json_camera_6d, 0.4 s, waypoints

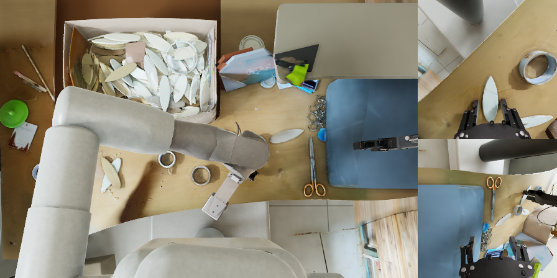R 388 19 872, -58 13 80, -81 -6 -58, 68. L 84 83 975, 0 18 98, -83 -55 10, 44. Camera 988, 0 -17 -98
{"right": {"position": [0.388, 0.019, 0.872], "rotation": [0.028, 0.990, -0.142, -0.812, -0.060, -0.580], "gripper": 0.068}, "left": {"position": [0.084, 0.083, 0.975], "rotation": [-0.562, 0.814, -0.146, -0.827, -0.553, 0.101], "gripper": 0.044}}

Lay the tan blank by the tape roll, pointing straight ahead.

{"right": {"position": [0.388, 0.019, 0.872], "rotation": [0.028, 0.989, -0.142, -0.812, -0.061, -0.580], "gripper": 0.070}, "left": {"position": [0.082, 0.081, 0.958], "rotation": [-0.561, 0.815, -0.145, -0.828, -0.552, 0.100], "gripper": 0.044}}
